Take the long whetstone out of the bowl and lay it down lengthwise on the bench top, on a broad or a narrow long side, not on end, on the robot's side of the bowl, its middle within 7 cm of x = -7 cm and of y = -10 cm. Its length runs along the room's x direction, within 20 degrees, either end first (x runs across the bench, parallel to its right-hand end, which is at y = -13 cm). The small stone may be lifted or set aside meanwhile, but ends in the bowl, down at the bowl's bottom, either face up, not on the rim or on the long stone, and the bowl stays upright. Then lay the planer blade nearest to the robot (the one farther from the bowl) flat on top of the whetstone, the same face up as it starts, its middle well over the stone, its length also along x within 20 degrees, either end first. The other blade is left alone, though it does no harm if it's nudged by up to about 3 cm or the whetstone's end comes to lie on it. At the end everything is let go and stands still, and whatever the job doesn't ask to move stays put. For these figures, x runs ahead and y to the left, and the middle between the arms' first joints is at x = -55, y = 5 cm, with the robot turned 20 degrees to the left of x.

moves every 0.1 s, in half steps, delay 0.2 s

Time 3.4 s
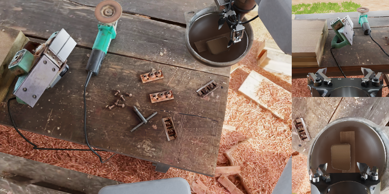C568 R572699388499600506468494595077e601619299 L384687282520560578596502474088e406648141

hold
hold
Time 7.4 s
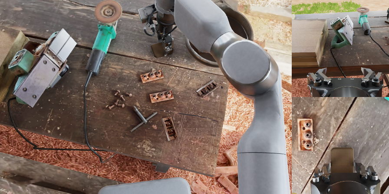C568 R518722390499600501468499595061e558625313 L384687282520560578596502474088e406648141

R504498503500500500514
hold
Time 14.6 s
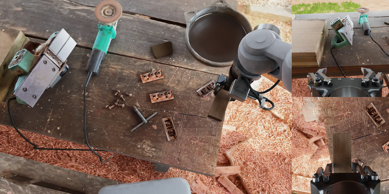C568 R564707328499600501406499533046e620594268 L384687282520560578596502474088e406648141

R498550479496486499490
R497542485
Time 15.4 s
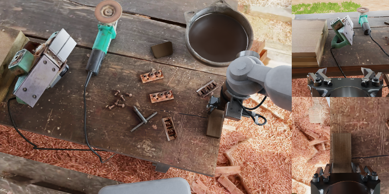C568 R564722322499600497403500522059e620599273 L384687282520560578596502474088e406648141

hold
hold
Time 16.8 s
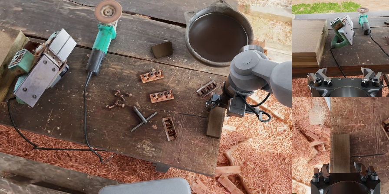C568 R562712322498600496403499523062e619595271 L384687282520560578596502474088e406648141

R423478604503546496507e412480584
R420492606503546496507e410498586
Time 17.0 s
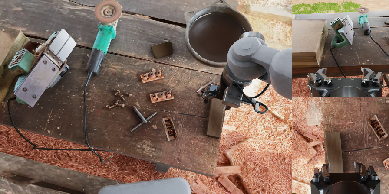C568 R555706331498600497407499536062e613591275 L384687282520560578596502474088e406648141

R416496607502546498509
R418494607502546498506
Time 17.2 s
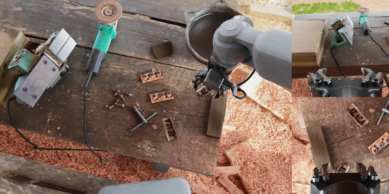C568 R547705341499600498415500552067e603590284 L384687282520560578596502474088e406648141

R423498612502550498507
R425502615502552498505
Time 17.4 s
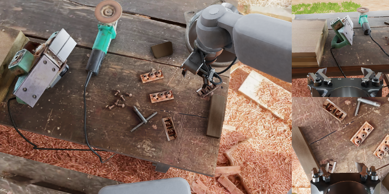C568 R538704351499600499425500566071e593591292 L384687282520560578596502474088e406648141

R436510623502548498500
R445514628502542500500
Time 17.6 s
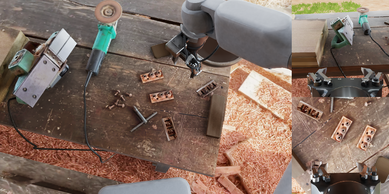C568 R530705362499600499438500579075e582594299 L384687282520560578596502474088e406648141

R465520620502538500500
R477520610502536500500
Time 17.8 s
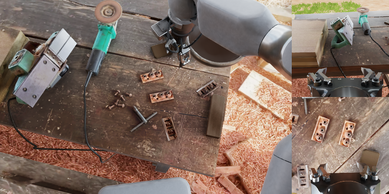C568 R523707377499600499453500588076e569602306 L384687282520560578596502474088e406648141

R486514577502526500500
R491508551502516500500
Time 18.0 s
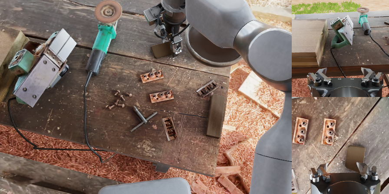C568 R521709385500600499461500592076e563608309 L384687282520560578596502474088e406648141

R498500524500508500500
R496500509
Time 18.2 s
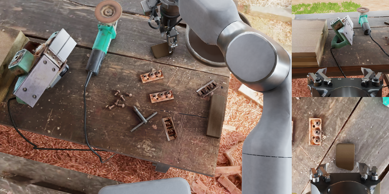C568 R520710391500600500467500595076e557613311 L384687282520560578596502474088e406648141

hold
R496502497
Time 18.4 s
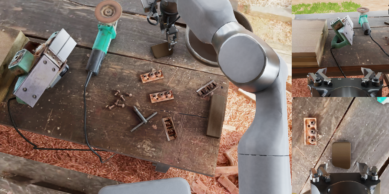C568 R521709392500600500468500595076e556614311 L384687282520560578596502474088e406648141

R497502495
R497502495
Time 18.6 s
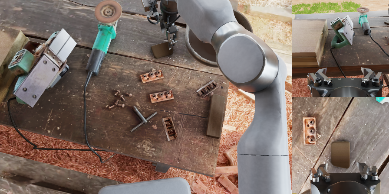C568 R521709392500600500468499595076e555614311 L384687282520560578596502474088e406648141

hold
hold
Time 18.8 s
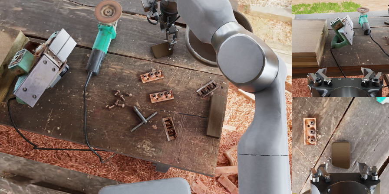C568 R520710392500600500468500595076e555614311 L384687282520560578596502474088e406648141

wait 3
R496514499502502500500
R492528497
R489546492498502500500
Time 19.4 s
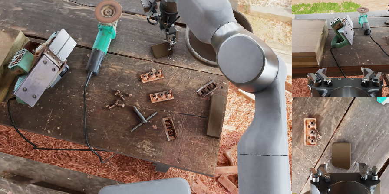C568 R519711392499600501469499595076e556615311 L384687282520560578596502474088e406648141

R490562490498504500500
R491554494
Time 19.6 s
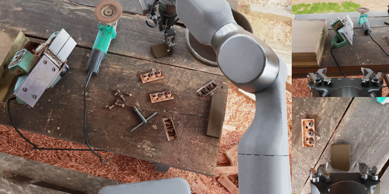C568 R518716391499600501470499595076e555617312 L384687282520560578596502474088e406648141

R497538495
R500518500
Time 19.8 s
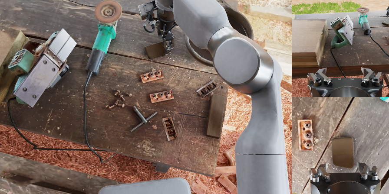C568 R518720390499600500470499596076e555619312 L384687282520560578596502474088e406648141

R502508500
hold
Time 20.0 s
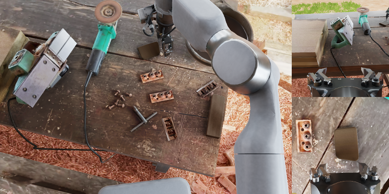C568 R517723390499600500470500596076e555620312 L384687282520560578596502474088e406648141

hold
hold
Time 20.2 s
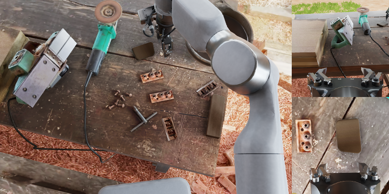C568 R517723390499600500470499596076e555620312 L384687282520560578596502474088e406648141

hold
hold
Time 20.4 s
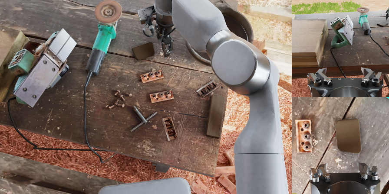C568 R518723390499600500470499596076e555620312 L384687282520560578596502474088e406648141

R502488502
R502474502
R480452500502496500500
R458436499502494500500
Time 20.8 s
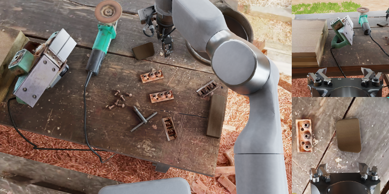C568 R518721390500600500471500596076e555619312 L384687282520560578596502474088e406648141

R416462491502486502500
R390492491504482503500
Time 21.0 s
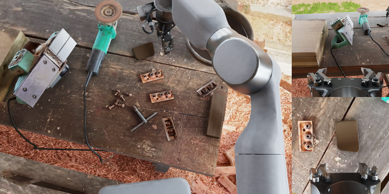C568 R515715390500600501469499595076e553617312 L384687282520560578596502474088e406648141

R424528491502488502500
R470548497
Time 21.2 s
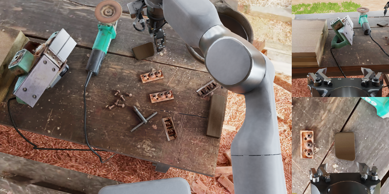C568 R501715389498600502462498592076e546618311 L384687282520560578596502474088e406648141

R502546502
R500534500
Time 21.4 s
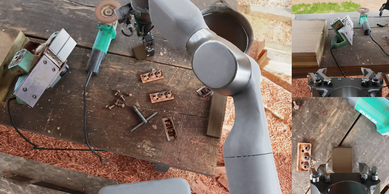C568 R500718389498600502461497592076e544620312 L384687282520560578596502474088e406648141

R498516500
R500504500e506510501
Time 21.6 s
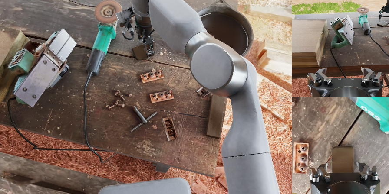C568 R500722389498600502461497592076e544622312 L384687282520560578596502474088e406648141

Re508508501
hold
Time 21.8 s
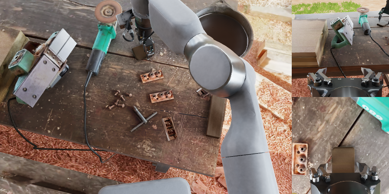C568 R500723389499600502461497592076e544623312 L384687282520560578596502474088e406648141

hold
hold
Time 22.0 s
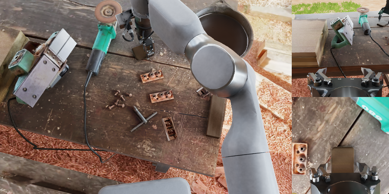C568 R500723389498600502461497592076e545624312 L384687282520560578596502474088e406648141

hold
hold
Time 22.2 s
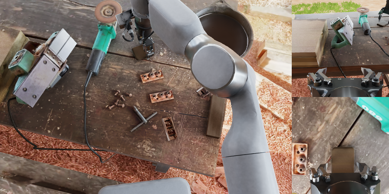C568 R500723389498600502461497592076e545624312 L384687282520560578596502474088e406648141

R500500500500500500470
R502500500500500500470
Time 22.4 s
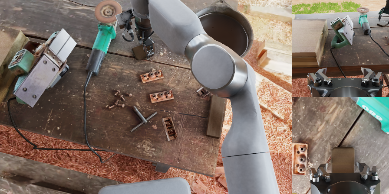C568 R500723389498600502461497592072e545624312 L384687282520560578596502474088e406648141

R502500500500500500478
R500502500500500500487
